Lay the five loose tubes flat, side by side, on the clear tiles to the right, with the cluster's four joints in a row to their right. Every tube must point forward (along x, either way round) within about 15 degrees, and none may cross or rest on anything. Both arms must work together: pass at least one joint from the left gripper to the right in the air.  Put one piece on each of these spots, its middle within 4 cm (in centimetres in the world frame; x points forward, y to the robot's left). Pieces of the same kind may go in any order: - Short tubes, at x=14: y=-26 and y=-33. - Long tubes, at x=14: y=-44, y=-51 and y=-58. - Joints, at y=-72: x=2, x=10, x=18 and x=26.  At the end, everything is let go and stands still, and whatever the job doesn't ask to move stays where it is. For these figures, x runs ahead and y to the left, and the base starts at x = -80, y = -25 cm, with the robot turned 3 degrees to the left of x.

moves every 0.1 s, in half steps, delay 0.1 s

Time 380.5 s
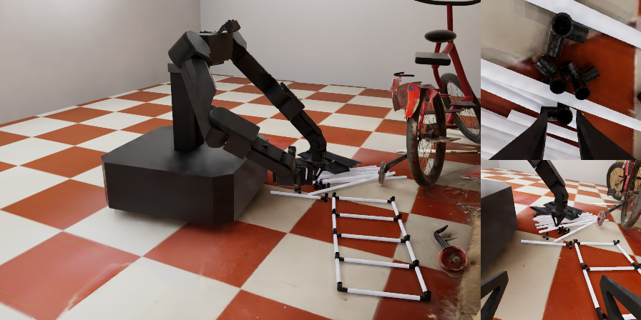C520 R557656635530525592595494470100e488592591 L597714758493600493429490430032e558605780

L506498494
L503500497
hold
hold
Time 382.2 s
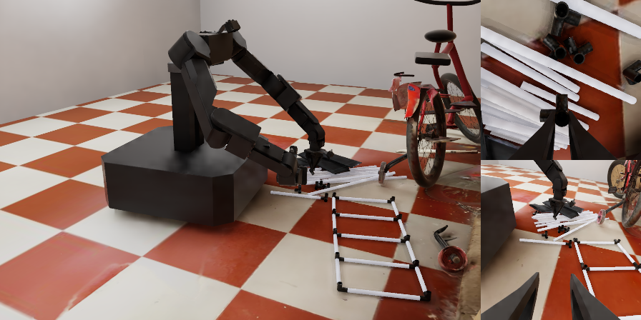C520 R559657638530528591595494470033e489594592 L595697760495600492427491433014e555597799

R506506536506500500500 L459430372454534489490
R505508537506500500500 L453446364450538486490
R504508535506500500500 L454456370452536485490
R503508533506500500500 L454456372453534487490
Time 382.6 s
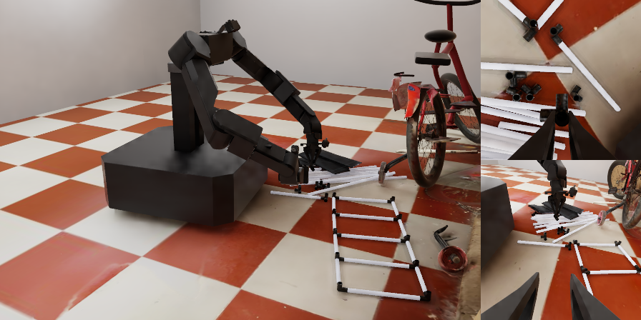C520 R561658643530527592595494471033e491595594 L588685734499592461411481458014e554595803

R504508530 L456456365453536487490
R504508530 L455454355451536488490
R504506528 L458452358451536488490
R501506527 L465450362452534485490
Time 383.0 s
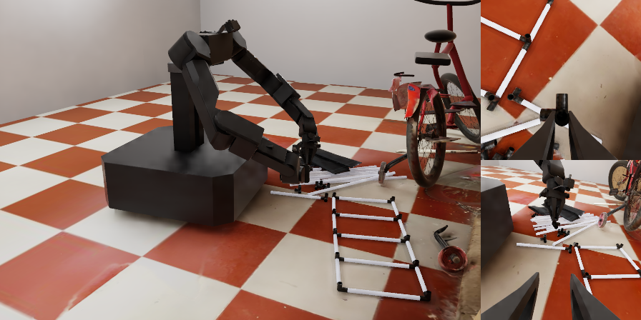C520 R562658646529526592596494471033e492596595 L578677707492574433402481490014e555598796

R501506525 L475450365452532485490
R501508525506500500500 L472454368455534486490
R501506525506500500500 L476460375457532486490
R500508523 L475462377457530488490
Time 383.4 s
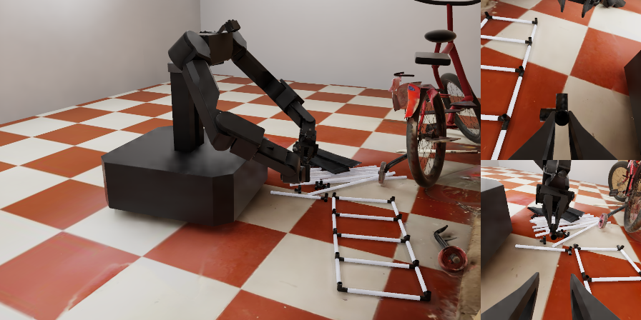C520 R563659649529525592596493472033e492597596 L570665680479547414402494521014e558602782

R498508518 L480474403469522490490
R497508516 L486484426478516493490
R497508514 L498496471490508497490
R498506513 L512508498
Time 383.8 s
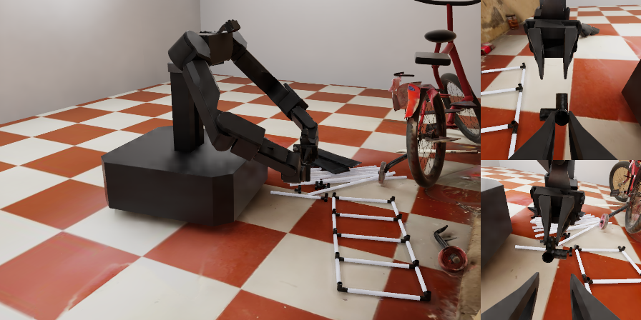C520 R563659650529525592596494472033e493598597 L565660663468531411406504535014e561604768

R498506511 L511508507
R497506510 L509508507
R496506508 L509506507
R496506508 L509504507
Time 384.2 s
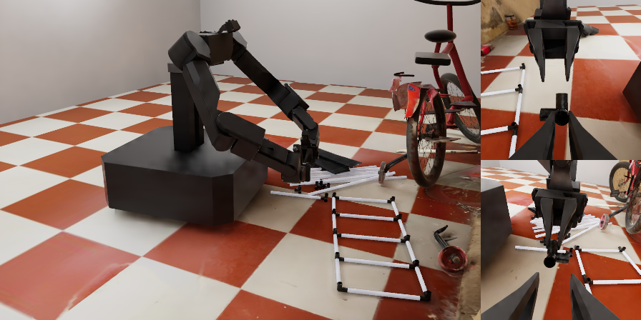C520 R563659651529525592596494471033e493598597 L566660663469532411406504534014e561604767

R496506508 L506504504
R499504504 L506502504
L506502504
L506502504
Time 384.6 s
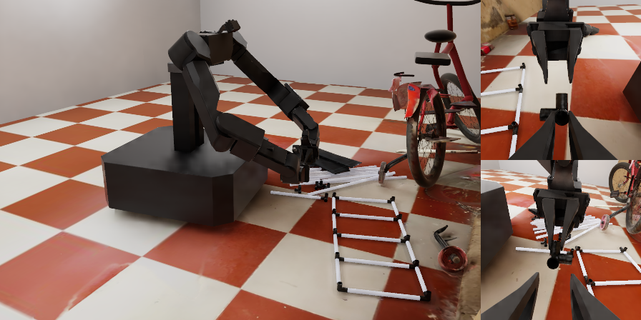C520 R563660652529524593596494471033e493599598 L566660663469532411406504534014e562603767

L503504503
L501504504
L501504502
hold
hold
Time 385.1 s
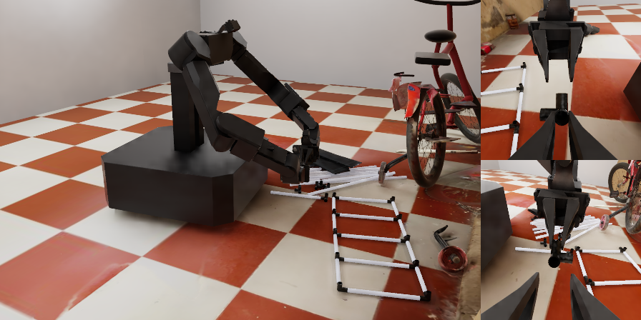C520 R563660652530524592596494471033e492600598 L567661664469533411406504534014e562603767

hold
R505504519493504505500
R507508538488508508500
R502502552495502504500
R501502557
R505500537
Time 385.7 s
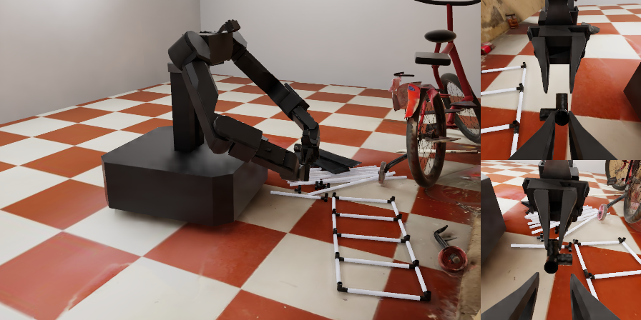C520 R565662657533531589594497466033e491602599 L567661664469533411406504534014e562603767

R502498516
hold
hold
hold
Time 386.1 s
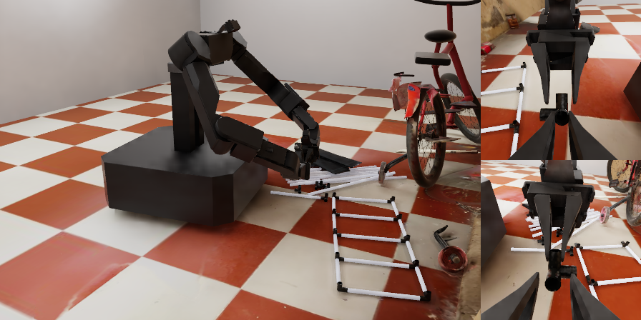C520 R566662660533530590594497467033e492603600 L567661664469533411406504534014e562603767

R497500499500500500467
R498500501500500500467
R499500503500500500481
R499498503500500500487
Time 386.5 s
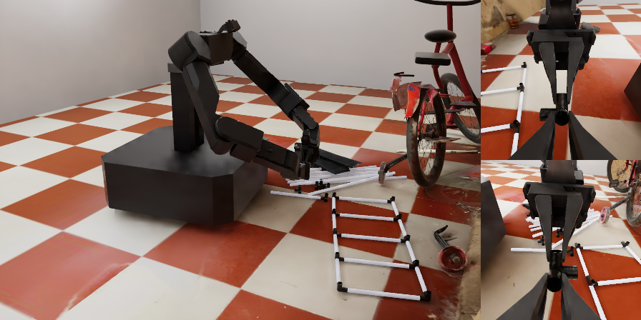C520 R565662660533530589594497467014e491603600 L567661664469533411406504534014e562603767

R499498503500500500487
R501498502500500500487
hold
hold
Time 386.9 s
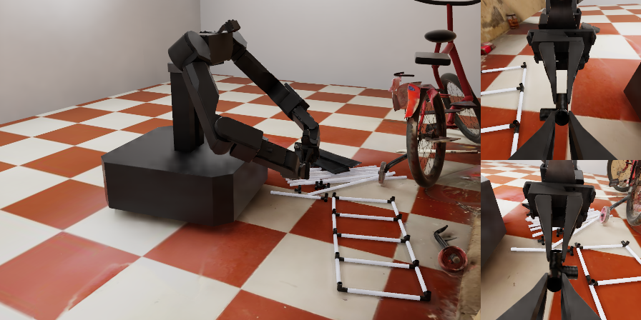C520 R565662660533531589594497467014e491603600 L567661664469532411406504534014e562603767

hold
hold
L497500499499500498525
L497500499500500500525
L500502500500500500522
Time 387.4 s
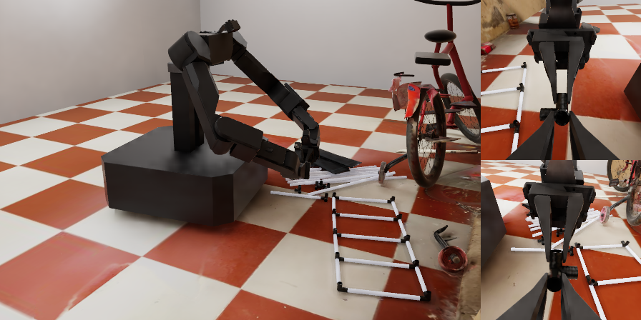C520 R566661660533530590594497467014e491603600 L567661664470533411406505534033e562603767

R499508496 L501502502500500500505
R499508496
R499508496
R499508496
R499506498 L509496518
R497504499 L514488538
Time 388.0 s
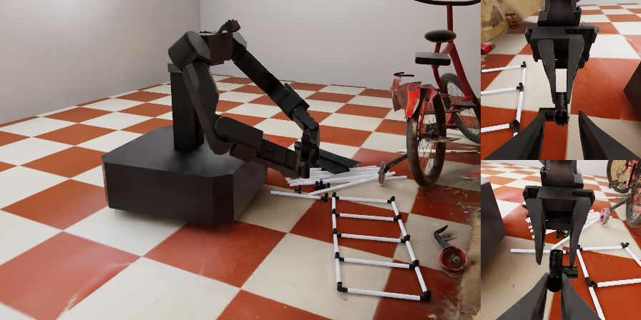C520 R566661660533530590594497467014e491603600 L567661664469533411406504534037e562603768

R492500484 L524488568506490504500
R487494469 L530490585509480507500
R475500437496510508490 L522506584514464516500
R468508418492520513490 L508524576520452525500
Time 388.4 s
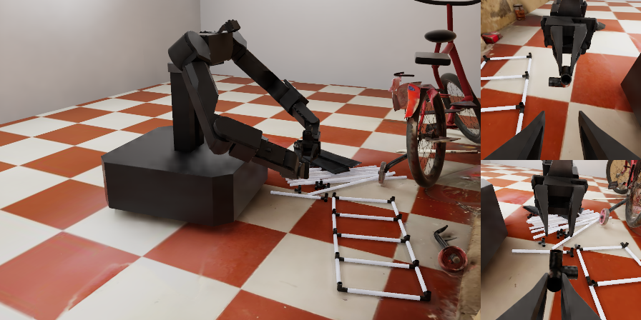C520 R564661655534532589594499465014e487602598 L574660679482539410402496518037e559602782

R458520407490534520490 L490530567520454527500
R451534405488542526490 L491524565520454527500
R444538403487544528490 L504516564519452523500
R447534404487544530490 L506516564519450523500
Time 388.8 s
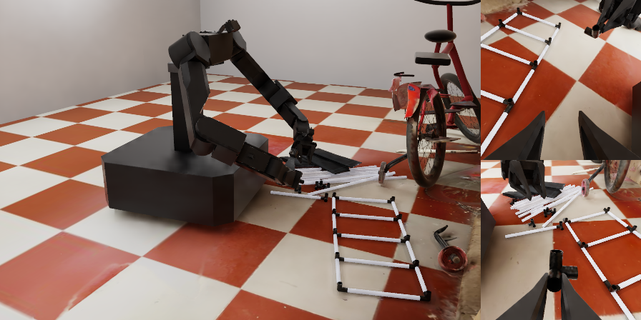C520 R555668636550547573578511439014e472601591 L576668694506554416405477479037e549605797

R451530403487544528490 L500520566519450525500
R451530405486544526490 L497518563519452525500
R447532406487544528490 L501518563519452525500
R446532409487544530490 L507516561519452525500
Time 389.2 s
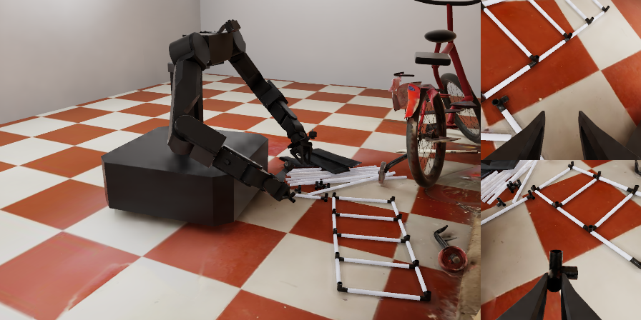C520 R546676615558565549550519415014e458598588 L577675709523571433426469441037e541607805

R450530407487544528490 L507518561519452525500
R450530407487544528490 L507518561519450523500
R451532405487546528490 L508522563521450524500
R452532407487544528490 L504524558519450525500
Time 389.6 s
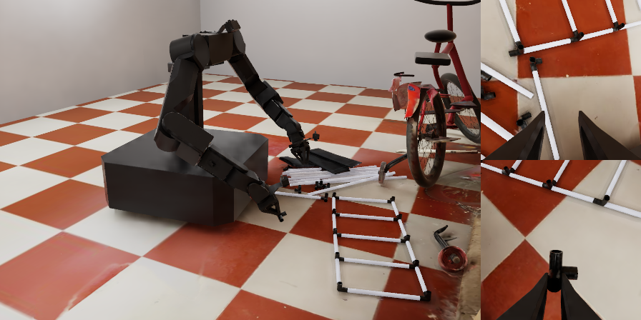C520 R535683595554582521514516402014e450596586 L579681725529586459459472413037e536609807

R451532405487544530490 L507522550519450523500
R450532401487546530490 L503524544518450526500
R446540396485546529490 L503528545518450526500
R442552397487546528490 L512528551519448525500
